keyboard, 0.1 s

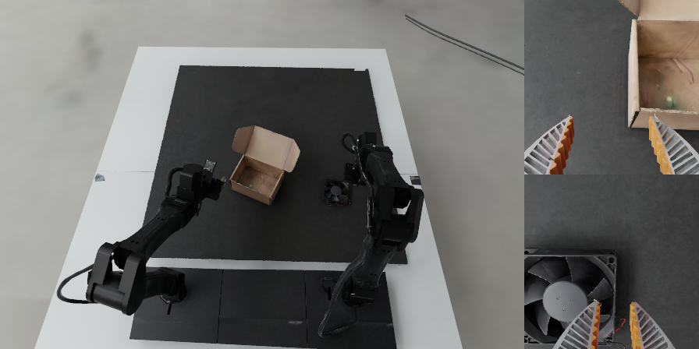R 322 942 466, 2 99 12, 98 1 -20, 20. L -174 869 451, 30 62 73, 92 1 -39, 46. Camera 1024, -1 88 47, 100 2 0

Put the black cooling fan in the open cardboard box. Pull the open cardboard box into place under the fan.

R> w1 x1 L> x1
